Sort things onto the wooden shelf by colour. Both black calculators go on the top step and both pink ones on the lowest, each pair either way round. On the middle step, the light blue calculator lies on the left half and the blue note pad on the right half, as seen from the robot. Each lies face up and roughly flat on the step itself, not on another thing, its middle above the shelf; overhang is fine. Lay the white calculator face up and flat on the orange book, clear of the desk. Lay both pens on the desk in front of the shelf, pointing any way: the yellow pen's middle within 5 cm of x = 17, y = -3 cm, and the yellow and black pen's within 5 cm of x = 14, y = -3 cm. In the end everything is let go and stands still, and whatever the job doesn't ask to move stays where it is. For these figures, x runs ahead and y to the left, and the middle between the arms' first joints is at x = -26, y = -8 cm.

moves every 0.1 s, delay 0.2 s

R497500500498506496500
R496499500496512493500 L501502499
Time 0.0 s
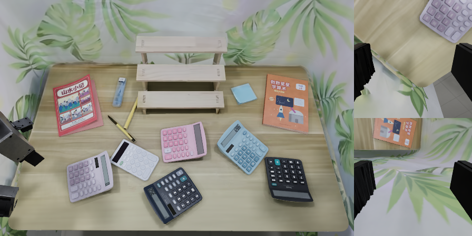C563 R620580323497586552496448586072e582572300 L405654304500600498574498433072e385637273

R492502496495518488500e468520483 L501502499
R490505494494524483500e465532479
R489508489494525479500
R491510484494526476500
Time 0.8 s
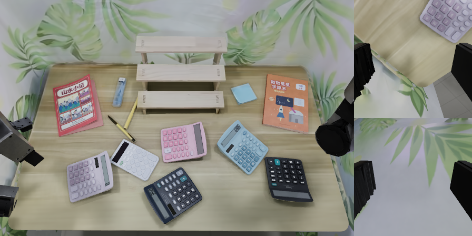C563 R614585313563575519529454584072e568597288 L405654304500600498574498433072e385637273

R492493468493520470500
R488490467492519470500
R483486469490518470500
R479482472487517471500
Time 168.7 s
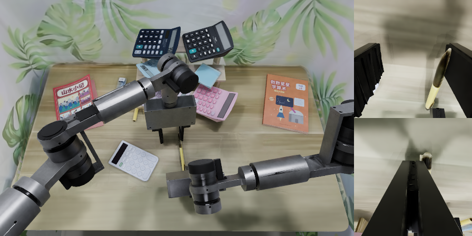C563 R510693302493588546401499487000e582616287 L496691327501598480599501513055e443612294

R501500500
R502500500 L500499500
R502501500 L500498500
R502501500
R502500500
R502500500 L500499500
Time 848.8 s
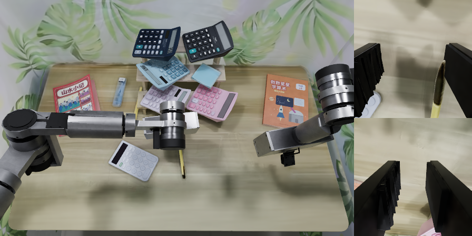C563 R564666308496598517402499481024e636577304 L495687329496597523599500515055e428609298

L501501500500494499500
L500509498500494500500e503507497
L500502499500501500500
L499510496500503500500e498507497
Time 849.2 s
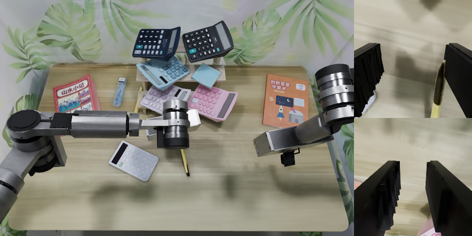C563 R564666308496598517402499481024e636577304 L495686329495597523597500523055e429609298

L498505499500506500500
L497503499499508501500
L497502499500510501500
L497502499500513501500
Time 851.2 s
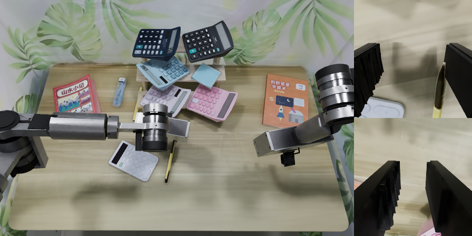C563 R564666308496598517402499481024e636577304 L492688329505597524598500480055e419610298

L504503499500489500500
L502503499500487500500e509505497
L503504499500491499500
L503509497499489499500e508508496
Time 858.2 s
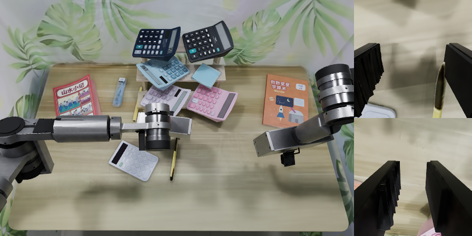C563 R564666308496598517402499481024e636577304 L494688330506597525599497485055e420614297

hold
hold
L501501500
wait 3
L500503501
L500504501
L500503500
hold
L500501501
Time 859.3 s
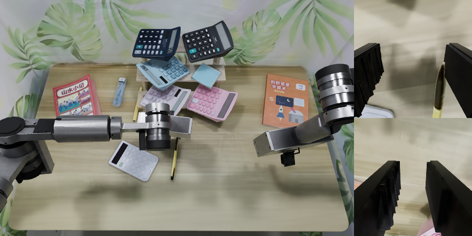C563 R564666308496598517402499481024e636577304 L495688331507597525599497485055e420614297

L500502501
L500502500
L500502500
hold
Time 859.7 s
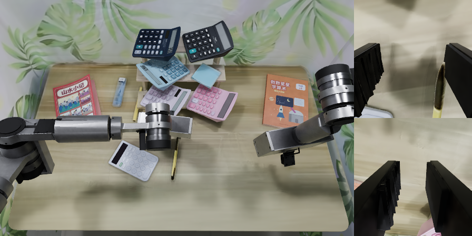C563 R564666308496598517402499481024e636577304 L495689331507597525599497485055e420614297

L500501501
L500502501
hold
hold
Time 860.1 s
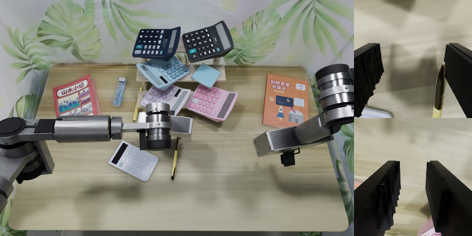C563 R564666308496598517402499481024e636577304 L495689331507597525599496484055e420614297

hold
hold
L499502500
L499502500
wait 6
L500502500
L500502500
hold
hold
L499502501
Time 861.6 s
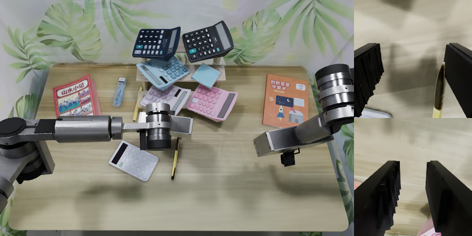C563 R564666308496598517402499481024e636577304 L496689331508596525599496484055e420614297

L499502501
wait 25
L499502500
L499502500
hold
hold
hold
hold
hold
hold
hold
hold
L499502500
L499502500
hold
hold
hold
hold
hold
hold
hold
L500502500
hold
L499502500
L499502500
L499502501
hold
L499501500
hold
L499502500
L499502500
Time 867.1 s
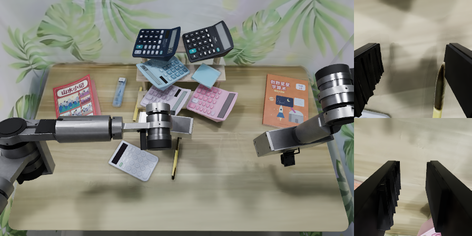C563 R564666308496598517402499481024e636577304 L496689331508597525599496484055e421614297

hold
hold
L499502500
hold
hold
hold
hold
hold
hold
hold
L499502500
L499502500
hold
hold
hold
hold
hold
L499502500
L499502500
hold
hold
hold
hold
L499502500
hold
hold
hold
hold
hold
hold
hold
L499502500
hold
hold
hold
hold
L499502500
L499502500
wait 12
L499502500
L499502500
hold
hold
hold
hold
L499502500
L499502500
hold
hold
hold
hold
hold
L499502500
hold
hold
hold
hold
hold
hold
hold
hold
L499502500
hold
hold
hold
hold
L499502500
L499502500
L499501500
hold
L499502500
L499502500
L499502500
hold
L499502500
hold
hold
hold
hold
L499502500
L499502500
L499502500
hold
hold
hold
L499501500
L499502500
L499502500
hold
L499502500
L499502500
L499502500
L499502500
L499502500
L499502500
L499502500
L499502500
L499502500
hold
L498501500
L498502500
L499502500
hold
hold
L499502500
L499502500
L499502500
L499502500
L499502500
L499502500
hold
L499502500
L499502500
hold
hold
hold
L499502500
hold
hold
hold
L499502500
L499502500
hold
hold
hold
hold
hold
hold
hold
L499502500
hold
L499502500
hold
hold
hold
L499501500
hold
L499502500
L499502500
L499502500
L499502500
L499502500
L499502500
L499502500
L499502500
L499502500
L499502500
hold
L499502500
L499502500
L499501500
L499501500
L499502500
L499502500
L499502500
L499502500
L499502500
L499502500
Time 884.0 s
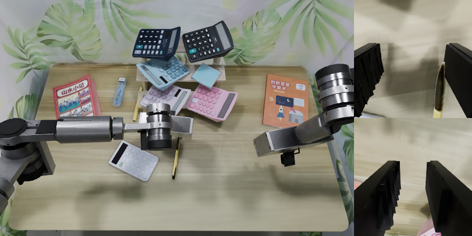C563 R564666308496598517402499481024e636577304 L496690332508596525599496485055e421615297

L499502500
L498502500
L498502500
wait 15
L499502500
L499502500
L499502500
L499502500
hold
L499502500
hold
L499502500
L499502500
L499502500
hold
hold
L499502500
L499502500
hold
hold
hold
hold
hold
hold
hold
hold
L499502500
L499502500
L499502500
L499502500
hold
L499501500
hold
L499502500
L499502500
L499502500
L499502500
L499502500
L499502500
L499502500
L499502500
L499502500
L499502500
L498501500
L498502500
L499502500
hold
L499502500
L499502500
L499502500
L499502500
L499502500
L499502500
L499502500
L499502500
L499502500
L499502500
L499502500
L498501500
L498501500
L499502500
L500502500
L499502500
L499502500
L499502500
L499502500
L499502500
L499502500
hold
L498500500501500500500
L498499500502500500500
L499500499503500500500
L499499499
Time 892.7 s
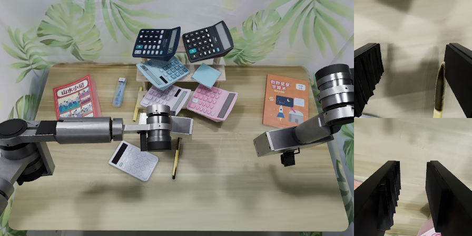C563 R564666308496598517402499481024e636577304 L496690332509596526599495485055e420615296

L499499499502500500500
L499500499503500500500
L499499499503500500500
L498499500503500500500
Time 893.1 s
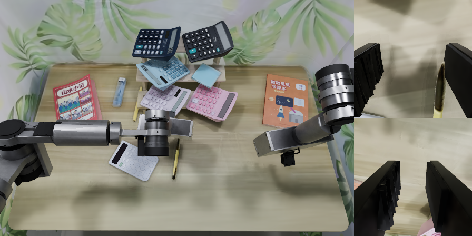C563 R564666308496598517402499481024e636577304 L496689331509595530599495484055e419615296

L498500500
L498500499502499500500
hold
L499502499
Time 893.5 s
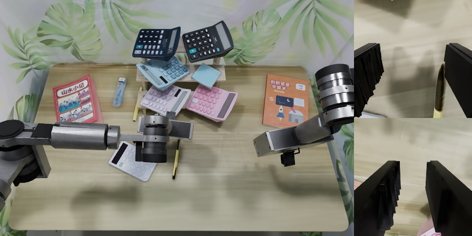C563 R564666308496598517402499481024e636577304 L497687331510594534599496483055e419616296

L499502500
L499502500
L499502499
L499502500
L499502500
L498502499
L498502500
L499502500
L499502500
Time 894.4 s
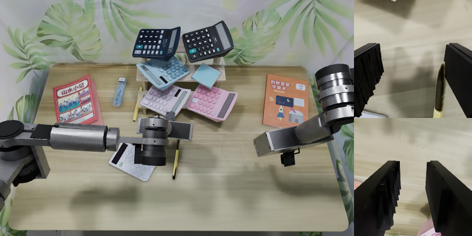C563 R564666308496598517402499481024e636577304 L496687331510593535599496484055e418616296

L499502500
L499502500
L499502500
L499502499
hold
L499502500
L499502500
L499502500
L499502500
L499502500
L499502500
L499502500
L499502500
L498501500
L498502500
L499502500
hold
L499502500
L499502500
L499502500
L499502500
L499502500
L499502500
L499502499
L499502499
L499502500
L499502500
L499502500
L499502500
L499502500
L499502500
L499502500
hold
hold
L499502500
L499502500
hold
hold
hold
hold
hold
L499502500
L499502500
L499502500
L499502500
hold
hold
L499501500
hold
L499502500
L499502500
L499502500
L499502500
L499502500
L499502500
L499502500
L499502500
L499502499
L499502499
L499502500
L499502500
L499502500
L499502500
L499502500
L499502500
L499502500
L499502500
L499502500
L498502500
L499501500
hold
L499502500
L499502500
L499502499
L499502500
L499502500
L499502500
L499502500
L499502500
L499502500
L499502500
L499502500
L499502500
L498502500
L499502500
L499502500
L499502499
L499502499
L499502500
L499502500
hold
L498502500
L498502500
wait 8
L500502500
L500502500
L499502500
L499502500
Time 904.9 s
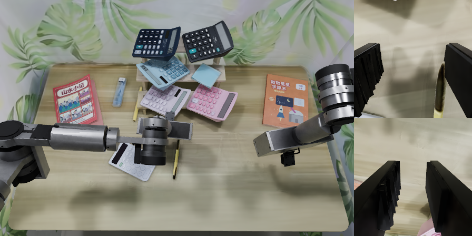C563 R564666308496598517402499481024e636577304 L496688331510593535599495485055e418616296

L499502500
L499502500
L499502499
L499502499
L499502500
L499502500
L499502500
L499502500
L499502500
L498502500
L499502499
hold
L499502500
L499502500
L499502500
L499502500
L499502499
L499501500
L499502500
L499502499
L499502500
L499502500
L499502499
L499502500
hold
L499502500
L499502500
L499502499
L499502499
L499502500
L499502500
L499502500
L499502500
L499502500
L499502500
L499502499
L499502500
L499502500
L499502500
L499502500
L499502499
L499502499
L499502500
L499502500
L499502500
L499502500
L499502499
L499502499
L499502500
L499502500
L499502500
L499502500
L499502499
L499501500
L499502500
L499502500
L499502500
L499502499
L499502499
L499502500
L499502500
L499502499
L499502500
L499502500
L499502500
L499502500
L499502499
L499502500
L499502500
L499502499
L499502500
L499502500
L499502499
L499502500
L499502500
L499502499
L499502500
L499502500
L499502500
L499502500
L499502499
L499502500
L499502500
L499502499
L499502500
L499502500
L499502499
L499502500
L499502500
L499502499
L499502500
L499502500
L499502500
L499502500
L499502499
L499502499
L499502500
L499502500
L499502499
L499502500
L499502500
L499502499
L499502500
L499502500
L499502499
L499502500
L499502500
L499502499
L499502500
L499502500
L499502499
L499502499
L499502500
L499503500
L499502500
L499502500
L498503499
L499502499
hold
L499502500
L499502500
L499502499
L499502499
L499502500
L499502500
L499502500
L498502500
L499502499
L499502499
L499502500
L499502500
L499502500
L499502499
L499502499
L499502500
L499502500
L499502500
L499502500
L499502499
L499502500
L499502500
L499502499
L499502499
L499502500
L499502500
L499502499
L499502500
L499502500
L499502500
L499502499
L499502499
L499502500
L499503500
L499503500
L499502499
L499502499
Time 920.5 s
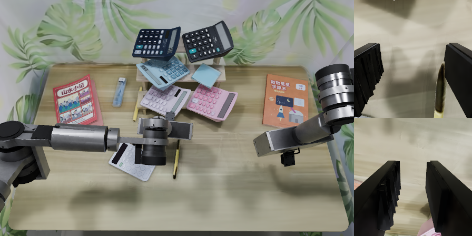C563 R564666308496598517402499481024e636577304 L496688332510593535599495485055e418616296

L498502500
L498502500
L499502499
L499502499
L499502500
L499502500
L499502499
L499502499
L499503500
L499502500
L499502499
L499502500
L499502500
L499502499
L499502500
L499502500
L499502499
L499502500
L499502500
L499502499
L499502499
L499502500
L499502500
L499502499
L499502499
L499502500
L499502500
L499502500
L499503500
L499502499
L498502499
L498502500
L499502500
L499502499
L499502500
L499503500
L499502500
L499502499
L499502499
L499502500
L499502500
L499502500
L499502500
L499502499
L498502499
L499502500
L499502500
L498502500
L499502500
L499502499
L499502499
L499503500
L499502500
L499502499
L499502499
L499502500
L499503500
L499502500
L499502499
L498502499
L498502500
L499502500
L499502500
L499502499
L499502499
L499502500
L499502500
L499502500
L499502500
L499502500
L499502499
L499502499
L499503500
L499502500
L498502500
L499502500
L499502499
L499502499
L499502500
L499502500
L499502499
L498502499
L499502500
L499503500
L499502500
L499502499
L498502500
L499502500
L499502499
L499502500
L499502500
L499502500
L499503499
L499502499
L499502500
L498502500
L499502499
L499503499
L498502500
L499502500
L499502499
L498502500
L499502500
L499502499
L499502499
L499502500
L499502500
L499502500
L499503500
L499502500
L499502499
L499502499
L498502500
L499502500
L499502499
L498502499
L499502500
L499502500
L499502500
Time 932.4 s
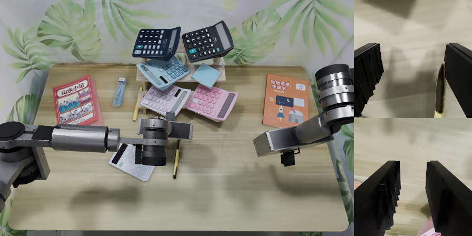C563 R564666308496598517402499481024e636577304 L496689332510593535599495486055e418616296

L499502500
L499502499
L499502499
L499502500
L499503500
L499503500
L499502499
L498502499
L498502500
L499502500
L499502499
L499502499
L499502500
L499502500
L499502499
L499502499
L499502500
L499502500
L499502499
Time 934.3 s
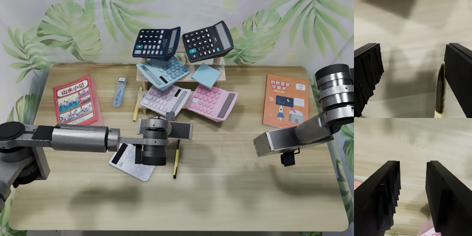C563 R564666308496598517402499481024e636577304 L496689332510593535599495486055e418616296

L499502500
L499503500
L499503499
L499502500
L498502500
L498502499
L499502500
L499502500
L498502500
L499502499
L499502499
L499502500
L499503500
L499502499
L499502499
L499502500
L498502500
L499502499
L499502499
L499503500
L499502500
L498502499
L499502500
L499502500
L498502500
L499502499
L499502499
L499503500
L499503500
L499502499
L498502499
L499502500
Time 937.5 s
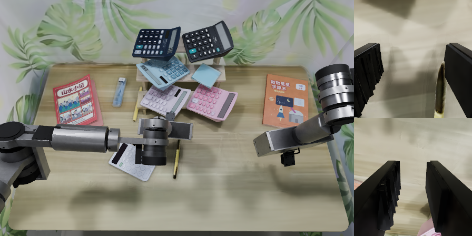C563 R564666308496598517402499481024e636577304 L497689332510593535599495486055e418617296

L499502500
L498502500
L499502499
L499502499
L499502500
L499502500
L499503499
L499503499
L499502500
L498502500
L498502499
L499502499
L499503500
L499502500
L499502500
L499502499
L498502499
L498503500
L499502500
L499502499
L499502499
L499502500
L499502500
L499502500
L499503499
L499502499
L498502500
L499502500
L499501499
L498501499502501500500
L499500499
L499500499501500500500
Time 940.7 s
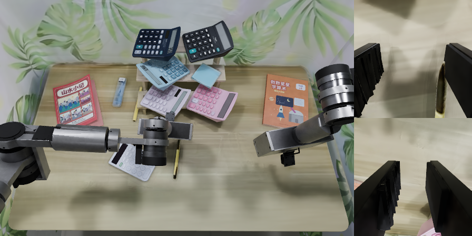C563 R564666308496598517402499481024e636577304 L497689332510593536599495486055e418617296

L499501499502500500500
L499501499
L498500499502500501500
L498500499
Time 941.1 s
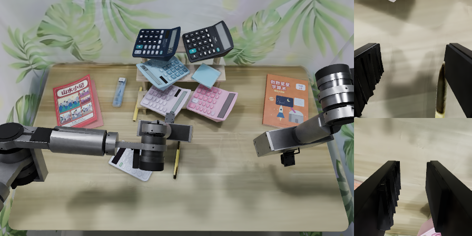C563 R564666308496598517402499481024e636577304 L497688332511592538599494485055e417617295

L499500499502501500500
L499500499
L499502499
L499503499
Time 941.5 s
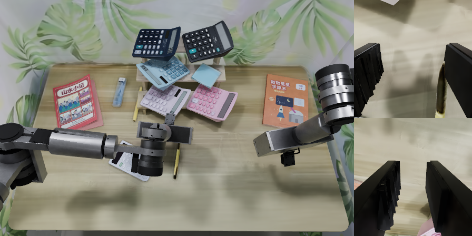C563 R564666308496598517402499481024e636577304 L497687331511590541599495484055e417617295

L498502499
L498502500
L499502500
L499502499
L499503499
L499503499
L499502500
L499502500
L499502499
L498502499
L498502500
L499502500
L499503499
L499503499
L499502499
L499502500
L499502500
L499502499
L499502500
L499502500
L498502499
L499502500
L499503500
L499503499
L499502499
L499502500
L499502500
L499502499
L498502500
L499502500
L499502499
L499502499
L499502500
L499502500
L499503500
L499503499
L499502499
L498502500
L498502500
L499502499
L499502499
L499502500
L499503500
L499503499
L499502499
L499502499
L499502500
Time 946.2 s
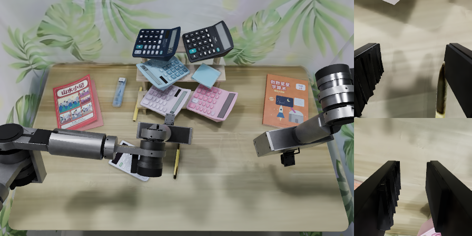C563 R564666308496598517402499481024e636577304 L497688332511590542599495485055e417618295

L499502500
L498502499
L499502500
L499503500
L499503499
L499502499
L499502499
L499502500
L499502500
L499502500
L498502500
L498502499
L499502499
L499503500
L499503500
L499502499
L499502499
L499502500
L498502500
L499502499
L499502500
L499502500
L499502499
L499503499
L499503500
L499502500
L498502500
L498502499
L499502499
L499502500
L499502499
L499503499
L499503500
L499502500
L499502499
L499502499
L499502500
L498502500
L498502500
L499502500
L499502499
L499503499
L499503500
L499502499
L499502499
L499502500
L499502500
L499502499
L498502499
L499503500
L499503500
L499502499
L499502500
L498502500
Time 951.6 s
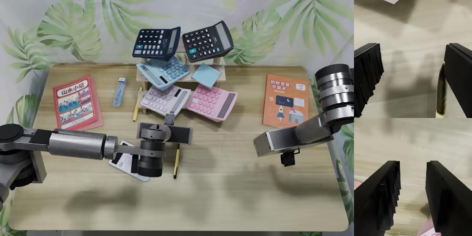C563 R564666308496598517402499481024e636577304 L497688332511590542599495485055e417618295

L498502499
L499502499
L499503499
L499503500
L499502500
L498502499
L499502499
L499502500
L499503500
L499503499
L499502499
L498502500
L498502500
L499502499
L499502499
L499502500
L499503500
L499503499
L499502499
L499502500
L499502500
L498502499
L498502499
L499502500
L499503499
L499503499
L499502500
L499502499
L499502499
L499502500
L499503500
L499503499
L499502499
L498502500
L498502500
L499502500
L499503499
L499502499
L499502500
L499502499
L499502499
L499503500
L499503500
L498502499
L498502499
L499502500
L499502500
L499502499
L499502499
L499503499
L499503500
L499502500
L498502500
L498502500
L499502499
L499502499
L499502500
L499503500
L499503499
L499502499
L498502500
L498502500
L499502500
L499502499
L499502499
L499503499
L499503499
L499502500
L499502499
L499502499
L499502500
L498503500
L498503499
L499502499
L499502500
L499502500
L499502499
L499502499
L499503500
L499503499
L499502499
L499502500
L498502499
L498502499
L499503500
L499503500
L499502499
L499502499
L499502500
L498502500
L498502499
L499502500
L499503499
L499503499
L499502500
L499502499
L499502499
L499502500
L498503500
L498502500
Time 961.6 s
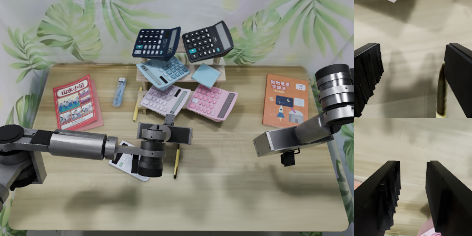C563 R564666308496598517402499481024e636577304 L497689332511590542599494485055e417618295

L499502500
L499503499
L499502499
L499502500
L499502499
L498502499
L498503500
L499503500
L499502499
L499502499
L499503499
L499502500
L498502500
L498503499
L499503499
L499502499
L499502500
L499502500
L498502499
L499502499
L499502499
L499503499
L499503500
L499502500
L498502500
L499502499
L499502499
L499503499
L499503500
L499502499
L498502499
L498502500
L499503500
L499503499
L499502499
L499502500
L499502499
L498502499
L498503500
L499503500
L499502499
L499502499
L498502500
L498502500
L499503499
L499503499
L499502499
L499502499
L499503500
L499502500
L498502499
L498502499
L499502500
L499503500
L499503499
L499502499
L499502499
L498502500
L498502500
L499503499
L499503499
L499502499
L499502499
L499502500
L499503500
L498503499
L498502499
L499502500
L499502500
L499502499
L499502499
L498503500
L498503500
L499502499
L499502499
L499502500
L499502500
L499503499
L498503499
L498502500
L499502499
L499502499
L499503500
L499503499
L499502499
L498502500
L498502500
L499502500
L499503499
L499503499
L498502500
L498502499
L499503499
L499503500
L498502499
L498502499
L499502500
L499502499
L499503499
L499503499
L499502499
L499502500
L498503500
L498503499
L499502499
L499502500
L499502500
L499502499
L498502499
L498503500
L499503500
L499502499
L498502499
L499502499
L499502500
L499503500
L498503499
L498502499
L499502500
L499502499
L499502499
L499503500
L499503499
L499502499
L498502500
L498502499
L499502499
L499503499
L499503499
L499503500
L499502500
L498502499
L498502499
L499502500
L499503499
L499503499
L499502500
L498502499
L498502499
L499503500
L499503499
L499502499
L499502500
L498502499
L498502499
L499503500
L499503499
L499502499
L499502500
L499503499
L499502499
L499502500
L498503500
L498503499
L499502499
L499502499
L499503499
L499502500
L498502500
L498503499
L499502499
L499502499
L499503500
L499503500
L498502499
L498502499
L499502500
L499502499
L499503499
L499503500
L498502499
L498502499
L499502500
L499502499
L499503499
L499503500
L499502499
L498502499
L498502500
L499503500
L499503499
L499502499
L498502499
L498502499
L499503500
L499503500
L499502499
L499502499
L499503499
L498503499
L498502500
L499502500
L499502499
L499502499
L499503499
L499503499
L498502500
L498502500
L499503499
L499502499
L499502499
L498503500
L498502500
L499502499
L499503499
L499503499
L499502499
L499502499
L498503500
L498503500
L499502499
L499502499
L498503500
L498503500
L499502499
L499502499
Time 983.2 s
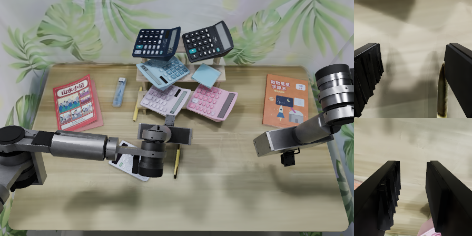C563 R564666308496598517402499481024e636577304 L497690332511590542599494485055e417619294

L498503500
L499502500
L499502499
L498503499
L498502500
L499502499
L499503499
L499502499
L498502499
L499503500
L499503500
L499502499
L498502499
L498502500
L499502500
L499503499
L499503499
L499502499
L498502499
L498503500
L499503500
L499502499
L499502499
L499502499
L499502499
L498503500
L498503500
L499502499
L499502499
L499502500
L498503499
L498503499
L499502500
L499502499
L499502499
L498503500
L498503499
L499502499
L499502499
L499502499
L499503500
L499503500
L498502499
L498502499
L499502500
L499502499
L499503499
L499503499
L499502499
L498502499501499501500
L498502499
L499501499500499500500
L498501499501498500500
L498502499501497501500
L499502499
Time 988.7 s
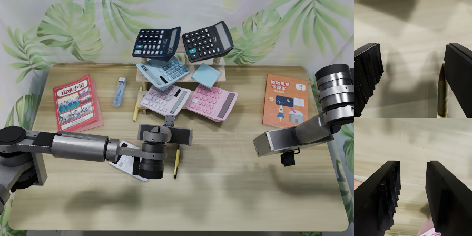C563 R564666308496598517402499481024e636577304 L497690332510590543599495487055e418619294

L499501499500497500500
L498501499501496500500
L499501498501497500500
L499501498500497499500
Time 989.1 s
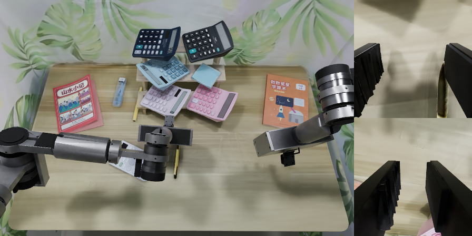C563 R564666308496598517402499481024e636577304 L496690332508589544599497489055e419619294

L499501499500496499500
L499502499500496500500
L499502499500496499500
L499501499501496499500
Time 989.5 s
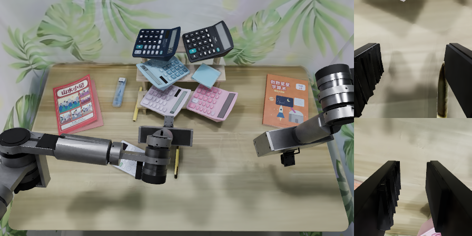C563 R564666308496598517402499481024e636577304 L495689332506589546600497492055e420620294

L499501498501496500500
L500501498500496500500
L499501498500496499500
L499501499500497499500
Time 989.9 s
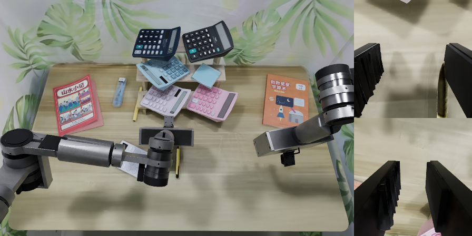C563 R564666308496598517402499481024e636577304 L495689332504588547600497496055e421620294

L499502499
L500502499
L500502499
L500502499
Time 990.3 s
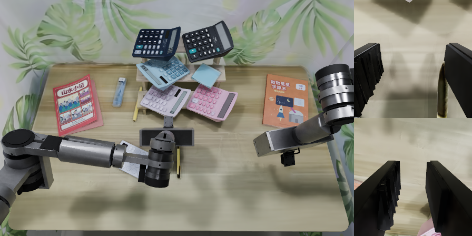C563 R564666308496598517402499481024e636577304 L495689332504588548600497499055e421620293

L499502499
L499502499
L500502499
L500502499
L499502500
L499502499
L500502499
L500502500
L499502499
L499502499
L500502499
L499502499
L499502499
L500502499
L500502499
L499502500
L499502500
L500502499
L499503499
L499502500500501500500
L500502500500502500500
L499502500500503500500
L499502500500503500500
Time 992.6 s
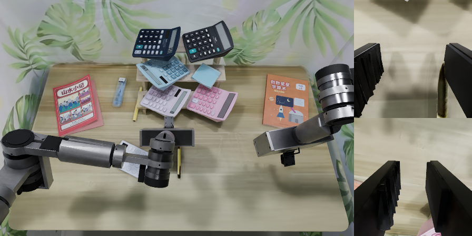C563 R564666308496598517402499481024e636577304 L496689332505588548600496498055e421620293

L499503500500503501500
L499502500500504501500
L499502500500504501500
L499503500500504501500
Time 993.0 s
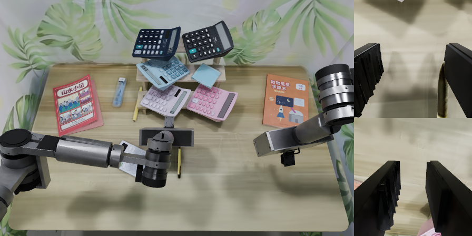C563 R564666308496598517402499481024e636577304 L497689332508588548600494495055e420620294

L499502500499504501500
L499502499499504502500
L499503500500505502500
L499503501500505502500
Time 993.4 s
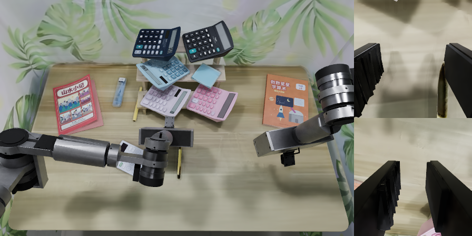C563 R564666308496598517402499481024e636577304 L497689332510588547599493492055e418620294

L499502500500505502500
L498502500500505502500
L496504500500504502500
L500501501500503500500
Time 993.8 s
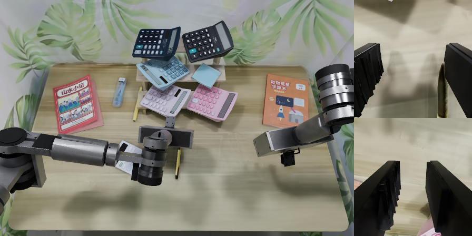C563 R564666308496598517402499481024e636577304 L496690332511588546599496485055e417620294

L500501501500503500500
L500502501500503500500
L500502501500503500500
L500501501500503500500
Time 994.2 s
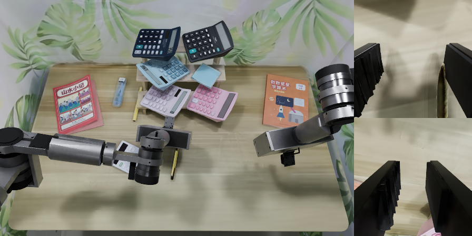C563 R564666308496598517402499481024e636577304 L496691332513588545598495481055e416619294

L500501501501503501500
L499502501501503501500
L500502500500504501500
L499502501500504501500
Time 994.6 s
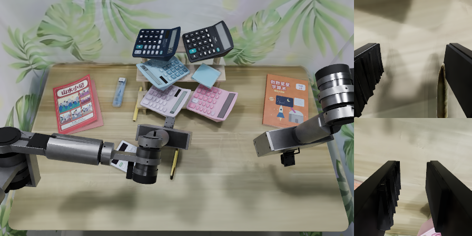C563 R564666308496598517402499481024e636577304 L497691332515588545597495478055e415619294

L499502501500504501500
L499502501500504501500
L499502501500505501500
L499502501500504501500
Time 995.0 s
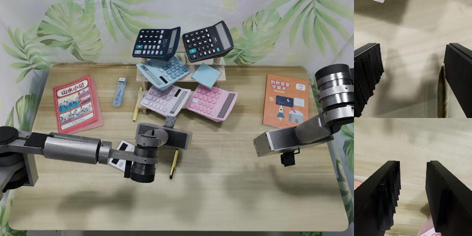C563 R564666308496598517402499481024e636577304 L498691332517588545597494475055e414619294

L499502501501504502500
L499502500501504502500
L498502500
L498502500
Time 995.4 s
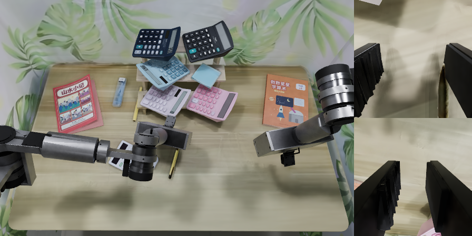C563 R564666308496598517402499481024e636577304 L498691333519588544596493472055e413618294

L499502500
L499502500
L499503500
L499503500
L498502500
L498502500
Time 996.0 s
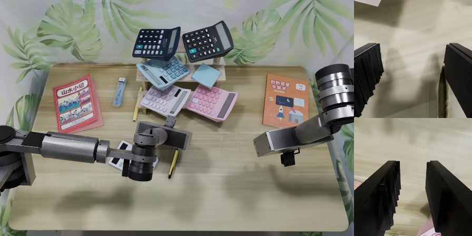C563 R564666308496598517402499481024e636577304 L498691333519588544595494471055e412618294

L498502500
L498502500
L499502500
L499503500
L498503500
L498502500
L499502500
L498502500
L498502500
L499503500
L499503500
L498502500
L498502500
L498502499500500501500
L498502499500499501500
L498503499500499501500
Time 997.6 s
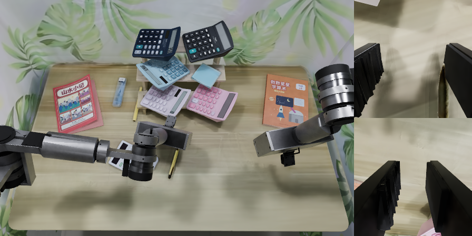C563 R564666308496598517402499481024e636577304 L498691333519588544595494471055e413618294

L498502499500498501500
L499502499
L499503499500498501500
L498502500
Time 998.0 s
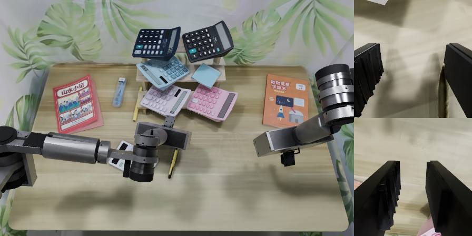C563 R564666308496598517402499481024e636577304 L497691333517588545596495473055e413619294

L499502499500498500500
L498502499500497500500
L498502499499496500500
L499502499499496500500
